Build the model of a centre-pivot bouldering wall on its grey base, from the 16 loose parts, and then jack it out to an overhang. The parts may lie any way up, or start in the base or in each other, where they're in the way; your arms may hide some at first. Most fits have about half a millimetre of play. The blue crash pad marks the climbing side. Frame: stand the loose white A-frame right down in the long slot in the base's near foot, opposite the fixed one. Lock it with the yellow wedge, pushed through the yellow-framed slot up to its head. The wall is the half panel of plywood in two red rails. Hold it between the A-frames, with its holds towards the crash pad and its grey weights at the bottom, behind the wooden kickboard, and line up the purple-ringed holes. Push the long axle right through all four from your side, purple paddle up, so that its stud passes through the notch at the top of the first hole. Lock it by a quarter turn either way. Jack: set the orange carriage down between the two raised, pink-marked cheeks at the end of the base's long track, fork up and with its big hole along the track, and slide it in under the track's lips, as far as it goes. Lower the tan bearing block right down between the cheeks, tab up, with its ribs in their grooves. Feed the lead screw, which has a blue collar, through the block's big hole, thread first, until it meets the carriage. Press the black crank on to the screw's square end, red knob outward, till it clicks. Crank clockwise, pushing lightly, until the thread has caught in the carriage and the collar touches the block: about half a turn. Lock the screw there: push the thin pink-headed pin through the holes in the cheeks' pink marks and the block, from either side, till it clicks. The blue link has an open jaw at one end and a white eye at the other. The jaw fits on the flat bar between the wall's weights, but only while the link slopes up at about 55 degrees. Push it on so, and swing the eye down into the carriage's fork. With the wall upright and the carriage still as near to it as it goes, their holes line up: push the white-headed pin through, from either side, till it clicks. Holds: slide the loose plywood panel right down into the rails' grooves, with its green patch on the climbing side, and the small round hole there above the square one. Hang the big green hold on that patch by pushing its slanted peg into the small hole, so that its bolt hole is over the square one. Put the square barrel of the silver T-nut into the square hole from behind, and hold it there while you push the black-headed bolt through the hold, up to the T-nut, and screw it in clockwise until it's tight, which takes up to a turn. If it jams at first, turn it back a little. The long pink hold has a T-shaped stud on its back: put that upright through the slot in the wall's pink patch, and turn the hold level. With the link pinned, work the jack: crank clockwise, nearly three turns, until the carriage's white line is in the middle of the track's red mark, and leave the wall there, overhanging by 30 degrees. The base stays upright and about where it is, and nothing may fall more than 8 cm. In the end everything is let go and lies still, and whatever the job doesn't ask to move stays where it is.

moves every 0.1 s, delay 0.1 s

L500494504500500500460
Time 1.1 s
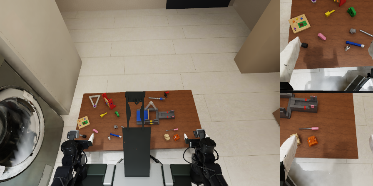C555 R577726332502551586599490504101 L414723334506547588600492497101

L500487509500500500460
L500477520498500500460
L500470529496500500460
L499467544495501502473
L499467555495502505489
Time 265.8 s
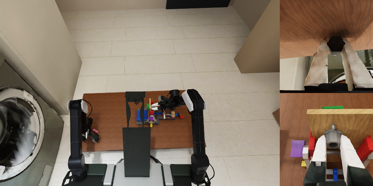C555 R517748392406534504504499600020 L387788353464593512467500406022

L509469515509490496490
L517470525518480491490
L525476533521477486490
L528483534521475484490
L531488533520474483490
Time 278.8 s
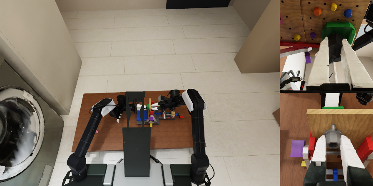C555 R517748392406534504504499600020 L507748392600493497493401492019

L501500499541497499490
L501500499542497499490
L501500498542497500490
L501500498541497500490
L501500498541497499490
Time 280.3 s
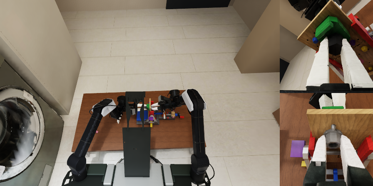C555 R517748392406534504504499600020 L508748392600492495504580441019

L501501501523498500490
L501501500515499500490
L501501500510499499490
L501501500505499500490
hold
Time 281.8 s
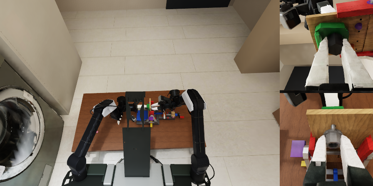C555 R517748392406534504504499600020 L509749392600493496508597521021

L499501500519499499490
L500500500512499499490
L500500500507500499490
L500500500504500500490
hold
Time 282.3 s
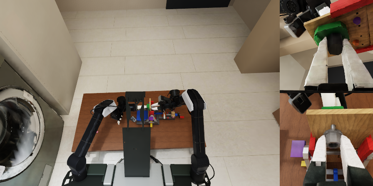C555 R517748392406534504504499600020 L509748393600493495508592538022

hold
hold
hold
R500500500500500499516 L499500500502500499514
R500500500500500499516 L499500500501500499513
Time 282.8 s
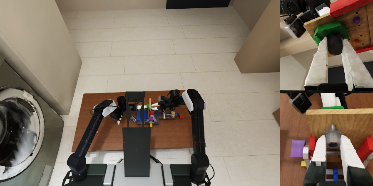C555 R517748392406535504504500600022 L509748393600493495508591541023

R500500500500499500512 L499501500500500500510
R502500501
R508498502502500500500 L492500501498500500500
R512495501 L485500501497500501500
R521493501 L474502502
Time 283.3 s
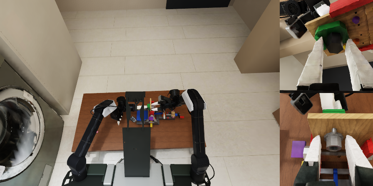C555 R519748392406534503503499600034 L506749392600493495508592539033

R527489500 L467500502
R532494506500504497500 L474503508485496502500
R532500510500507494500 L484505511471493504500
R527508511501508493500 L495506511463491505507
R523512509501507493500 L501508511458489505507
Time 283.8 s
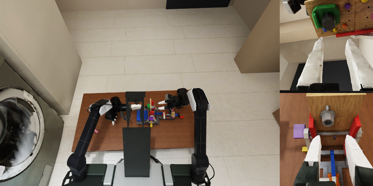C555 R532746394409540509510499600034 L497752396600498505502600504036

R515512505500505495500 L502511509457488504500
R511510503499504497500 L503513505457488504500
R505506501 L501515503457487504500
R503504500 L499515502458486503500
R502503500 L497517499460484503500
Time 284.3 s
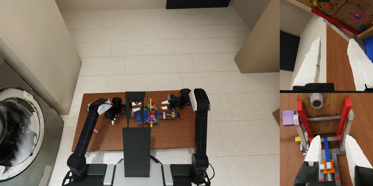C555 R536749396411544514515498599034 L496760400595519524503572431040

R502502499 L496520497460482504500
R501502499 L494521493461481504500
L492520492463480504500
L489521489464478505500
L487521487465477505500
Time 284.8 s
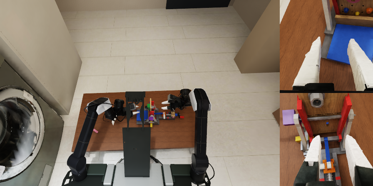C555 R536750396411544514515498599034 L491772398580548535533512407040

L485519484467476505500
L482519483469474507500
L479517480471473508500
L477515478473472508500
L474513477476471509500
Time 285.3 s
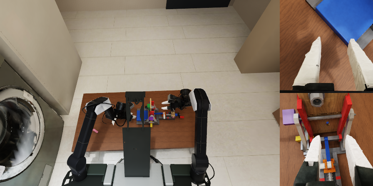C555 R536750396411544514515498599034 L480782390553577534576474441040

L472512476478470510500
L470508474481470512500
L468506474484470513500
L466501474488469513500
L464499474490468514500
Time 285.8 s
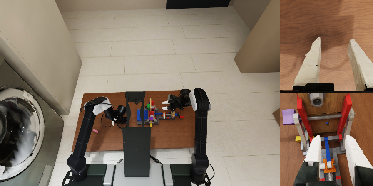C555 R536750396411544514515498599034 L463787379515595527599484503040

L463495473493469515500
L462492475496470516500
L461488476500470517500
L461486478503471518500
L461482479507472518500
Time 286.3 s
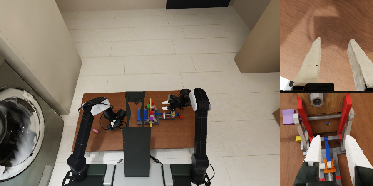C555 R536750396411544514515498599034 L444784369476595521583509554040

L460480481511473518500
L460479484515476517500
L460479487518478518500
L462488490518482515500
L465498493517486513500
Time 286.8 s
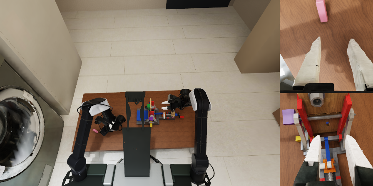C555 R536750396411544514515498599034 L422774363436573525543506590040

L472509496511491509500
L480516497503497504500
L487513499
L490509499
L495505499
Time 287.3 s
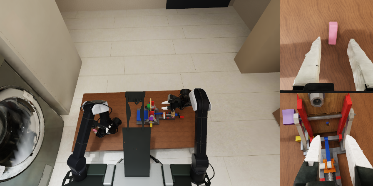C555 R536750396411544514515498599034 L413778363429565528536499593040

L497502498
L498501498
L498501499
hold
hold
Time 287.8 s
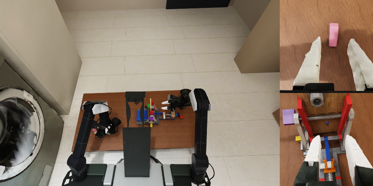C555 R536750396411544514515498599034 L412779362429565527535499594040

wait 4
L498503500
L496506501
L493509502500501500500
L492511503501502500500
L491512502
L491512501500501500500
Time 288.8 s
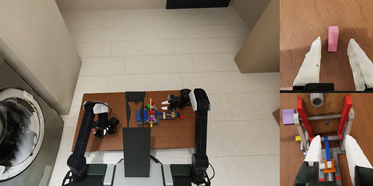C555 R536750396411544514515498599034 L410783364430565529537499593040

L493510501
L494508501
L497505501500500500460
L498502500500500500460
L500500500500500500475
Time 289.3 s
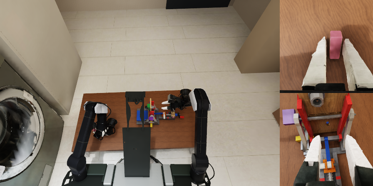C555 R536750396411544514515498599034 L407787365430565530538499592014

L500500500500500500487
L500500500500500500487
L500500500500500500487
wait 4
L500492500
L500484500
L504473504
L508466508501501498490
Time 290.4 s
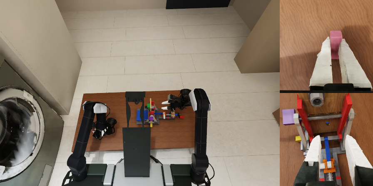C555 R536750396411544514515498599034 L406782363429565528538501593014

L524469518497506489490
L537474526493510481490
L546488533494515478490
L549501534495517477490
L550511532496519478490
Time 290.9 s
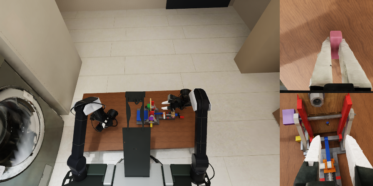C555 R536750396411544514515498599034 L424775374458586529556499583014

L549512532498520479490
L548512532501521480490
L547510532503522481490
L546507532506522482490
L546505532508523482490
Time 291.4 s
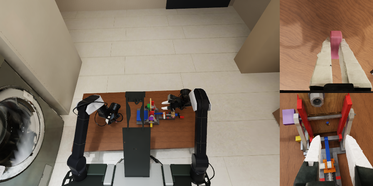C555 R536750396411544514515498599034 L450781388506593536580474554014

L545502531510524482490
L543499530513524483490
L541495528516525484490
L540494526518525485490
L537491524521525485490
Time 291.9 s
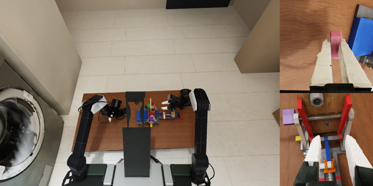C555 R536750396411544514515498599034 L474779400552575541581441503014

L536489521523526485490
L531488516526525486490
L529486513529524486490
L525487507531524487490
L522487503533524487490
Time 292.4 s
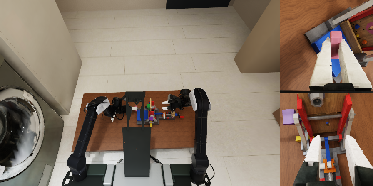C555 R536750396411544514515498599034 L491772406587536533549438439014

L517490497534523486490
L514492493535521486490
L511498488533518488490
L510501486532517489490
L515505487525513491490
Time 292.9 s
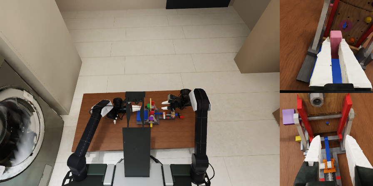C555 R536750396411544514515498599034 L498768399600499506505482402014

L520507489518508493490
L524505492510505495490
L525501495504503497490
L520498498
L516497499
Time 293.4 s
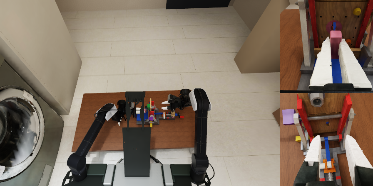C555 R536750396411544514515498599034 L507771396600492497497498400014

L510496500
L505498500
L502499500
L502499500
L502498500
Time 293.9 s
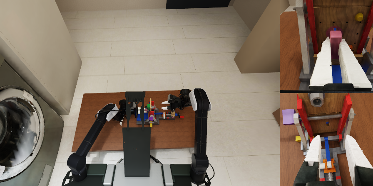C555 R536750396411544514515498599034 L509770396600492497497499400014

L502498500
L502499500
L502499500
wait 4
L495499500500499503490
L490499501500499506490
L492496501500500504490
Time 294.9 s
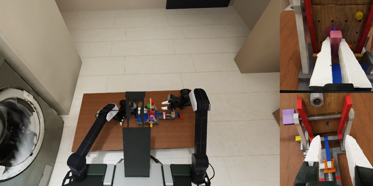C555 R536750396411544514515498599034 L508771395600496497497499400014

L495495504
L500500502
L504502500
L503502500
L502501499
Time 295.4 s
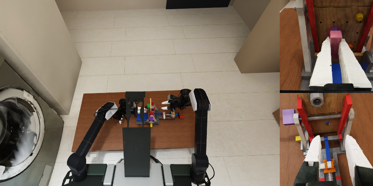C555 R536750396411544514515498599034 L508770396600497497497500400014

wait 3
L501500500
L502500500
L504499500
L504499500
L504499499
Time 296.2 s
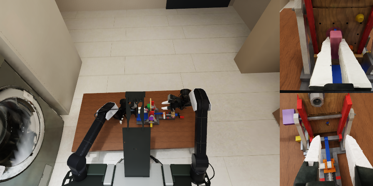C555 R536750396411544514515498599034 L510770396600497497497500400014

L504500500
L505500500
L505500500
L505500499
L506499499
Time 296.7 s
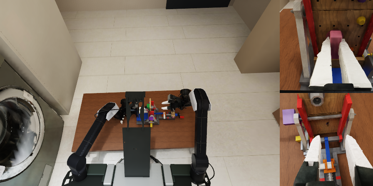C555 R536750396411544514515498599034 L511770396600497497497500400014

L506499499
L505499499
L505499499
L505499499
L506499499
L505499499
L505499499
L505499499
L505499499
L506499499
L505500499
L505499499
L505499499
L502499499
L499498500
L499499500
L500499499
L501498498
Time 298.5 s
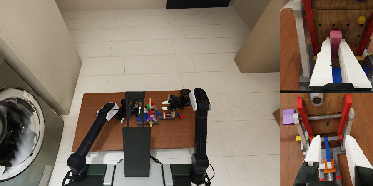C555 R536750396411544514515498599034 L511770396600497497497499400014

L501498498
L501497499
L502496499
L502496499
L502497500
L503498500
L504499500
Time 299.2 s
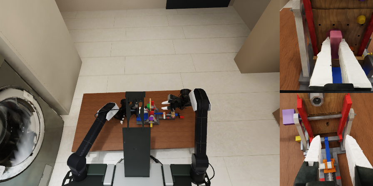C555 R536750396411544514515498599034 L511770396600497498498499400014

L505499500
L506498500
L507498500
L507498500
L507498499
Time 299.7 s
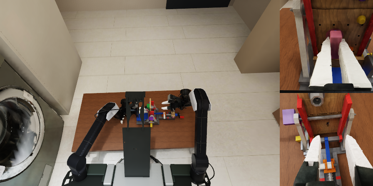C555 R536750396411544514515498599034 L511770396600497497497499400014

L507498499
L507498499
L507498499
L506498499
L507498500
L507498500
L507498499
L507498499
L506498499
L507498499
L507498499
L505496500
L503494500500500500490
L503495499
L503494499
L503494499
L503493500
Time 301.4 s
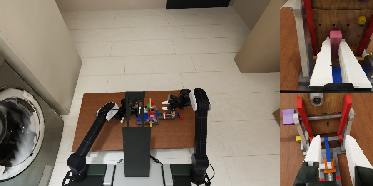C555 R536750396411544514515498599034 L511770396600498497497498400014

L504494499
L504495499
L505497499
L506497499
L507498499
L508497499
L508497499
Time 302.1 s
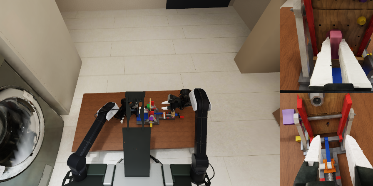C555 R536750396411544514515498599034 L511770396600497497497498400014

L508497499
L508497499
L507497499
L507497499
L508497499
L508497499
L507497499
L507497499
L507497499
L508497499
L508497499
L507497499
L504498499501500503490
L501498500501500506490
L501499500499500505490
L502498500499499504490
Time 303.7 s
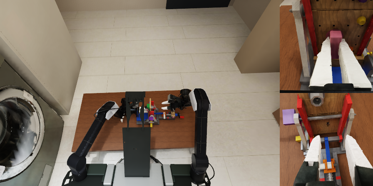C555 R537750396411544514515498599034 L511770396600502496496498400014

L503498500501499505490
L503497500501500507490
L504496501501500508490
L502496501500500504490
L501496501
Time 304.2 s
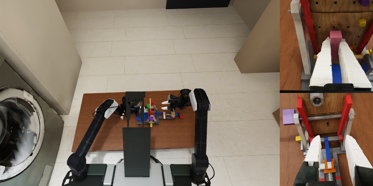C555 R537750396411544514515498599034 L511769396599512496496499400014

L500497500
L499497500
L499497500
L499497501
L499497501
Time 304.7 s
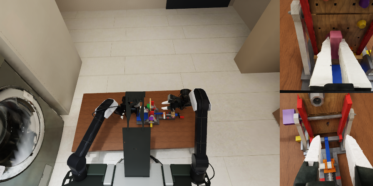C555 R537750396411544514515498599034 L511769396599512496497499400014

L499497501
L499498501
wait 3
L500501499500500499490
L501503498500500497490
L502502498500500496490
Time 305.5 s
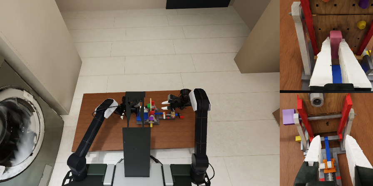C555 R537750396411544514515498599034 L511768396599511497497499400014

L502502499500500496490
L502502500500500495490
L502502500500500493490
L502503500500500492490
L502503500501500492490
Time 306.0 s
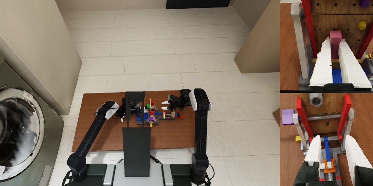C555 R537750396411544514515498599034 L512769396600501497497497400014

L504503499502500494490
L505503499501500496490
L506502499500500497490
L506502499501500497490
L504501499
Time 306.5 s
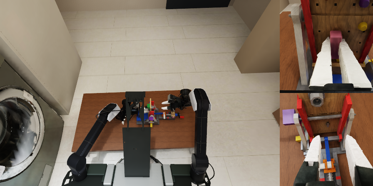C555 R537750396411544514515498599034 L514769396600493497497499400014

L503501499
L503501498
L503501499
L503501499
L503501498
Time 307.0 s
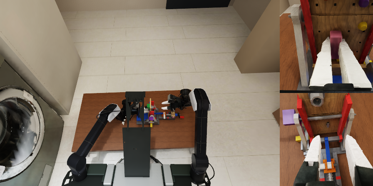C555 R537750396411544514515498599034 L514769396600492497497500400014

L503501498
L503501498
L503501498
L503500499
L502501499
L503500499
L503500498
L502500499504500500490
L501501500508499500490
L502501499517499499490
L503501499524499499490
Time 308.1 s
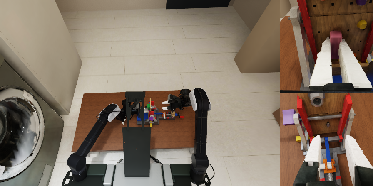C555 R537750396411544514515498599034 L514769396600492496497513401014

L503501499528499499490
L503501499530498499490
L503501499530498499490
L503501499531497500490
L502502499531497500490
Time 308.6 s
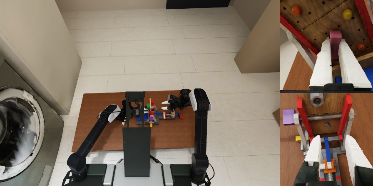C555 R537750396411544514515498599034 L514770395599492493500564423014

L502502500530498500490
L502502500530498499490
L502501500530498499490
L502502500531497500490
L502502500530498500490
